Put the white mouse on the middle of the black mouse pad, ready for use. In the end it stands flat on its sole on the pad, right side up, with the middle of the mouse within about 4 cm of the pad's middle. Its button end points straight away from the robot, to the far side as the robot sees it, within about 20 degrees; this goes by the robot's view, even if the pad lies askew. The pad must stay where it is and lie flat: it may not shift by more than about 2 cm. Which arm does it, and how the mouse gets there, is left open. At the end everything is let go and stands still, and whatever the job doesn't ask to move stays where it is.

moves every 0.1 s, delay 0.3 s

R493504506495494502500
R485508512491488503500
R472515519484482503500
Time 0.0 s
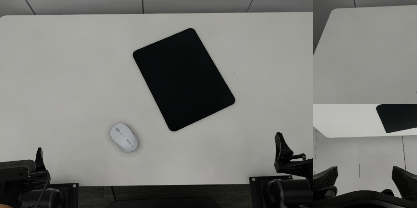C572 R586667289496546589400496497100 L426670279484551585599512512100

R464518524481479502500
R449522525478476499500
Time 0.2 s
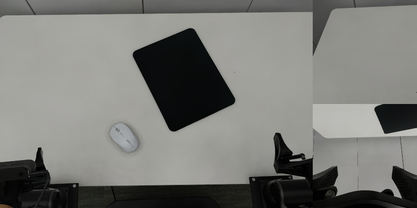C572 R584668289491548587400495493100 L426670279484551585599512512100

R438524524477476498500
R432524521479478494500
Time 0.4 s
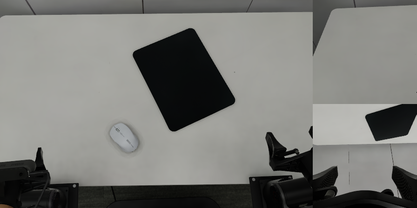C572 R580671292481557580402492482100 L426670279484551585599512512100

R426522517482482493500
R426522514486485491500
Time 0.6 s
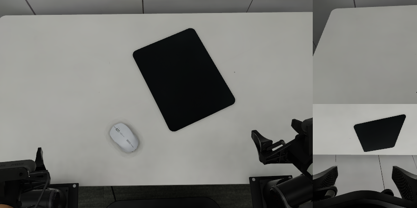C572 R571675295470568567406489469100 L426670279484551585599512512100

R425523511488487491500
R426524509490489491500
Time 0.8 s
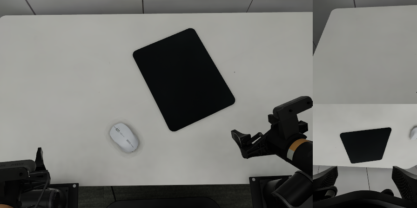C572 R560680297464578552410487458100 L426670279484551585599512512100

R426526508492490490500
R426528508493492490500
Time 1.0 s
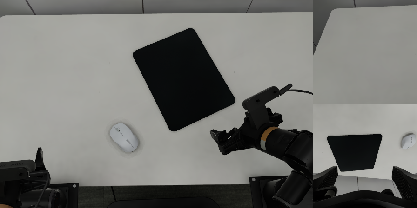C572 R547684299465584541414488451100 L426670279484551585599512512100

R427530508493493490500
R428531509494493490500
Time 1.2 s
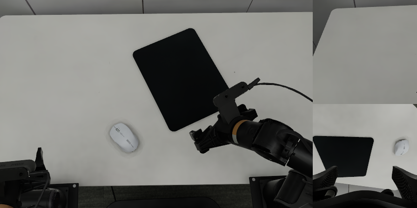C572 R532689300470590531417491445100 L426670279484551585599512512100

R430534509494493490500
R436537506494493489500
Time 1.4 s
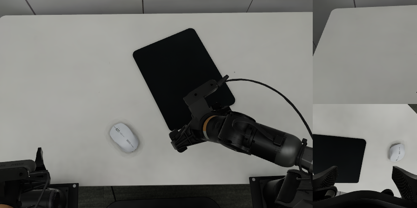C572 R523693301473592527418493443100 L426670279484551585599512512100

R441538504493493489500
R452533503494493490500
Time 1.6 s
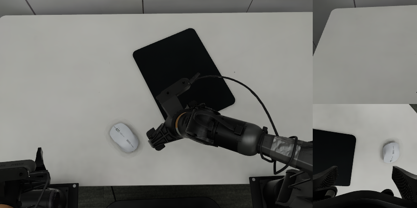C572 R507699303478595522420496440100 L426670279484551585599512512100

R462529502494494491500
R475521500496495493500
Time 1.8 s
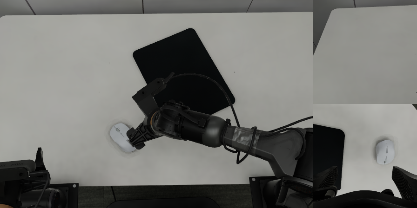C572 R496705304482597518422498437100 L426670279484551585599512512100

R484516500497496495500
R494510499498497496500
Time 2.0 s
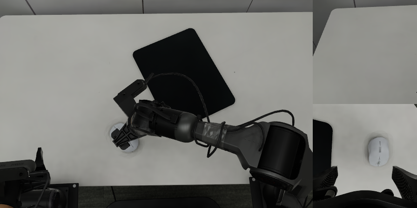C572 R488710304486598515424499435100 L426670279484551585599512512100

R499506499498498497500
R501504499499498498500
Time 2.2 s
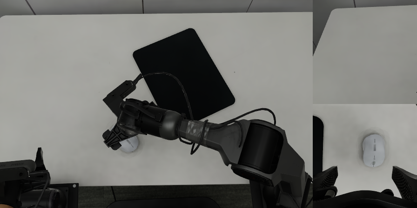C572 R484713304488598513425500433100 L426670279484551585599512512100

R501503499
R501503500
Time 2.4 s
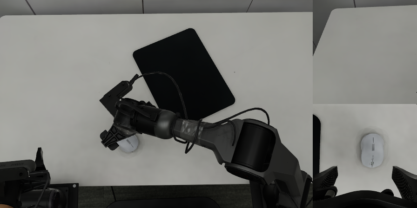C572 R484713304489599512426500433100 L426670279484551585599512512100

R502503500
R502503500
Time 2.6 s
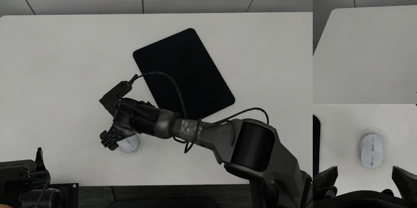C572 R484713304489599512426500433100 L426670279484551585599512512100

R501502499
hold
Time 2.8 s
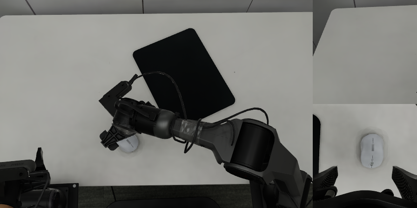C572 R484714304489599512426500432100 L426670279484551585599512512100

hold
hold
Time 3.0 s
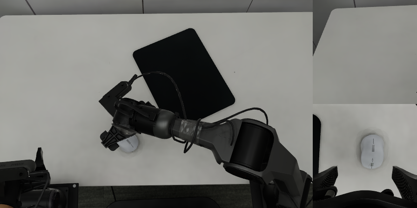C572 R484714304490599512427500432100 L426670279484551585599512512100

hold
R496513493
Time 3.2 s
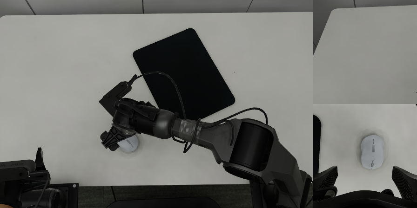C572 R484714304490599512427501432100 L426670279484551585599512512100

R492526486
R490540488
R490548494500502500500
R493542501
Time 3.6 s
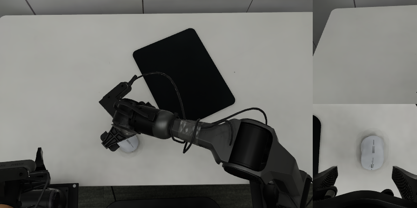C572 R484716303490599511427501431100 L426670279484551585599512512100

R495533506
R496520506502501502494
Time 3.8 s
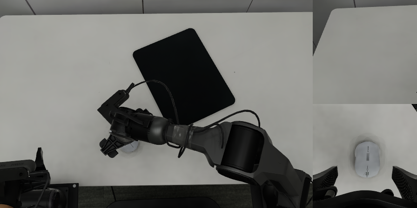C572 R482723300491599510428501431100 L426670279484551585599512512100

R497512506502501502494
R498506505502501502488
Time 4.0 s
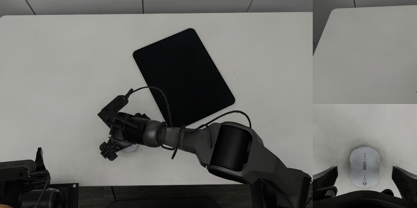C572 R481731299492599510427501431100 L426670279484551585599512512100

R500503504501501501488
R500502504501501501488
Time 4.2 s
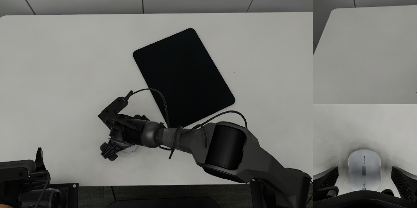C572 R481733299492599510428501431096 L426670279484551585599512512100

R501502504501501501488
R501501504501501501488
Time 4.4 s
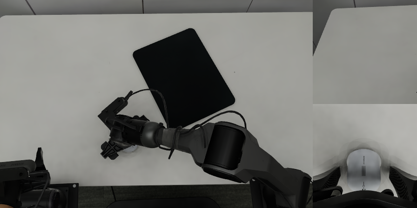C572 R480734300491599511428501431088 L426670279484551585599512512100

R501501503501501501488
R500500503501501500488
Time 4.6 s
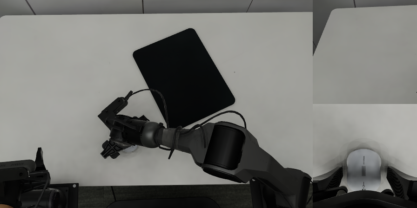C572 R480734300491599511428501431076 L426670279484551585599512512100

R500500503501501500488
R500499502500501500488
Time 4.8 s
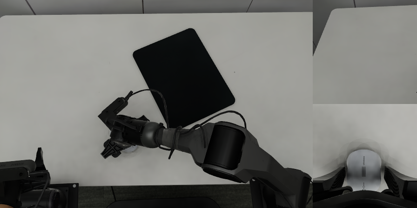C572 R480734300491599511428501431069 L426670279484551585599512512100

R500499501500501500488
R500500501500500500494
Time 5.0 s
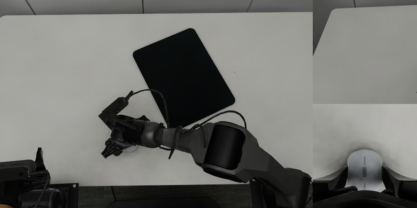C572 R481734300491599511427501431061 L426670279484551585599512512100

R499500501500500500494
R500491502500500500494
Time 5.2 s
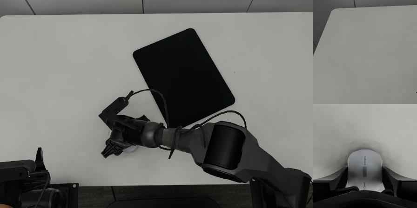C572 R481734300491599511427501432060 L426670279484551585599512512100

R501482502500500500504
R506471507
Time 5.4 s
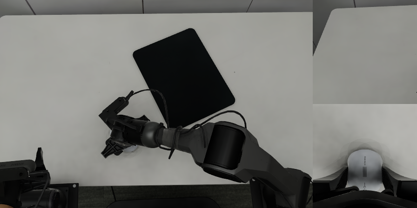C572 R481734300491599511427501432060 L426670279484551585599512512100

R511461511
R507466510
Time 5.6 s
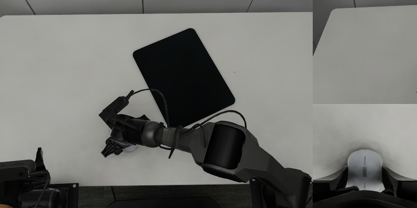C572 R481734301491599511426501432060 L426670279484551585599512512100

R503478504
R500488498
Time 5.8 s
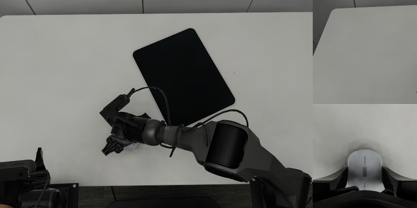C572 R482731302492599512426502433060 L426670279484551585599512512100

R498492496
R498492496
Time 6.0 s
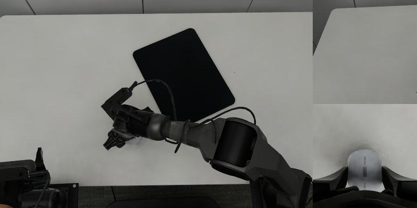C572 R483727305492599512426502433060 L426670279484551585599512512100

R498492496
R498492497
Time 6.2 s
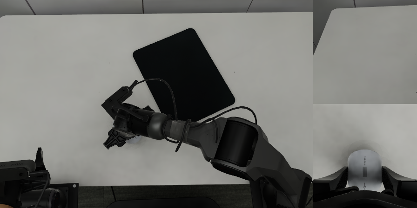C572 R484726305492599512426502433060 L426670279484551585599512512100

R498494497
R498497498
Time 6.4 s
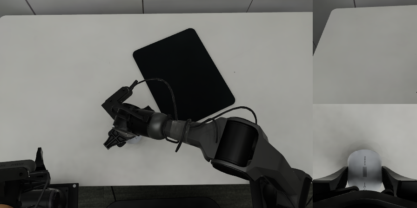C572 R484726305492599512426502433060 L426670279484551585599512512100

hold
hold
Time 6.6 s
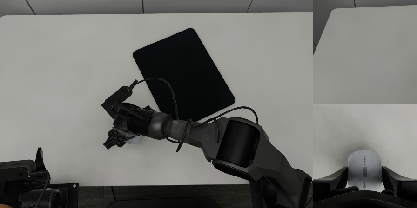C572 R484724305491599511426501433060 L426670279484551585599512512100

hold
hold
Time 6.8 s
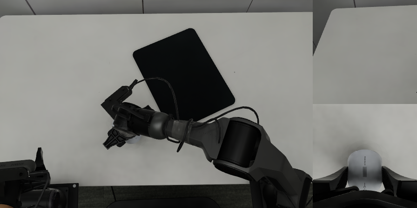C572 R483724305491599512426501433060 L426670279484551585599512512100

R511498512500505500500
R523496524500510500500
R539495541500517500500
R551496553500522500500
R556499559500525500500
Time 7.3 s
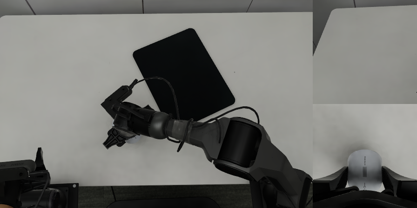C572 R484723306491599512425501433060 L426670279484551585599512512100

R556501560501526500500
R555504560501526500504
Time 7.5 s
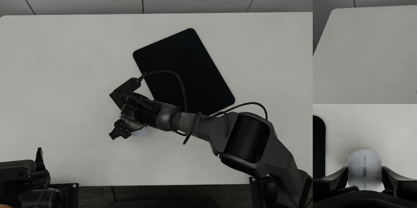C572 R493722314493599512418501443060 L426670279484551585599512512100

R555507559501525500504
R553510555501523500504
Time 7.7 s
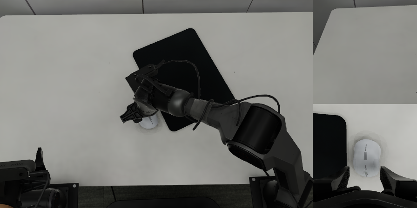C572 R501721325494599513411501455054 L426670279484551585599512512100

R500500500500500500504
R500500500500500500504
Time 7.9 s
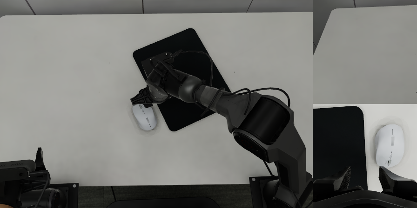C572 R508721332496599514406501465051 L426670279484551585599512512100

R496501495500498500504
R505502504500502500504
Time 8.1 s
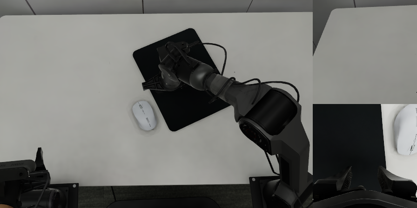C572 R515721340497599515403500476046 L426670279484551585599512512100

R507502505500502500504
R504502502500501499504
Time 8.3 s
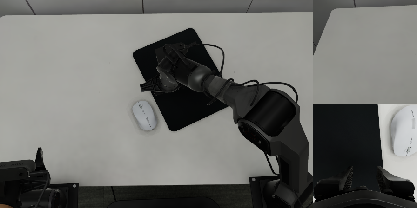C572 R513721338496599514404500473041 L426670279484551585599512512100

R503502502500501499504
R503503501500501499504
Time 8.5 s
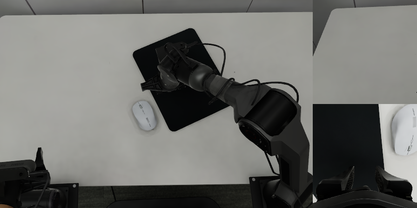C572 R513720338496599515403500474038 L426670279484551585599512512100

R503502502500501500504
R503502501500501500504
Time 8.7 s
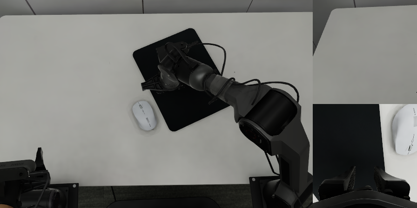C572 R514720339496599515403500475033 L426670279484551585599512512100

R502502501500500499504
R501502500500500499504
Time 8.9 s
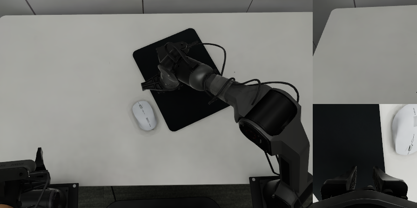C572 R514720339496599515403500475029 L426670279484551585599512512100

R501502500500500500504
R500502499500500500504
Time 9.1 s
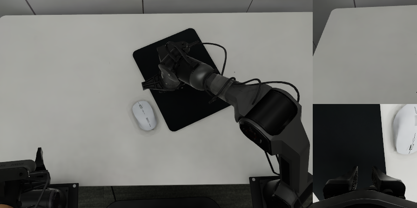C572 R514720339496599515403500475025 L426670279484551585599512512100

R500502499499500500504
R500501499500500500504
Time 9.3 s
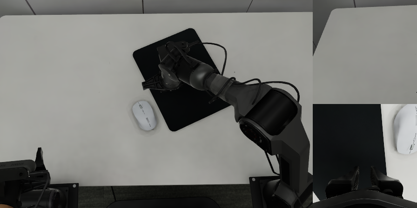C572 R514720339497599515403500475019 L426670279484551585599512512100

R500501500500500500504
R500501500500500500504
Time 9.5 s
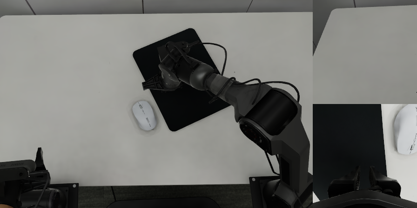C572 R514721339497599515403501475016 L426670279484551585599512512100

R500501500500500500504
R499501500500500500504
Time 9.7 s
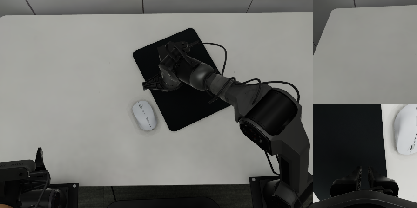C572 R514721339497599515403501475011 L426670279484551585599512512100

R500501500500500500504
R500501500500500500504
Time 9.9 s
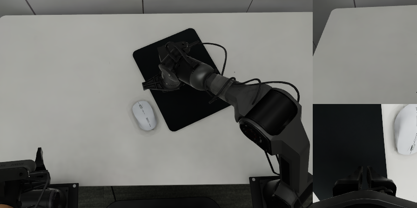C572 R514721339497599515403501475006 L426670279484551585599512512100

R500501500500500500504
R500501500500500500504
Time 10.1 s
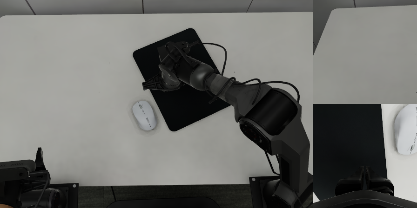C572 R514721339497599515403501475002 L426670279484551585599512512100

hold
R495492493500498500540
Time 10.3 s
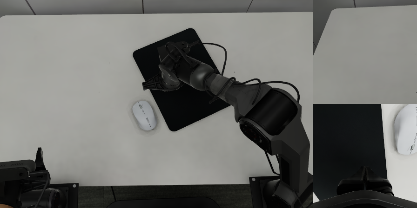C572 R514721339497599515403500475000 L426670279484551585599512512100

R490484486500495500540
R479480470500492499540
R470478456500489499540
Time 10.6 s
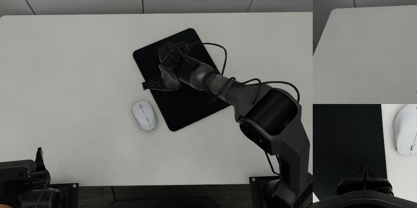C572 R514721339497599515403500475013 L426670279484551585599512512100

R467483451500489499540
R469488452500490499538
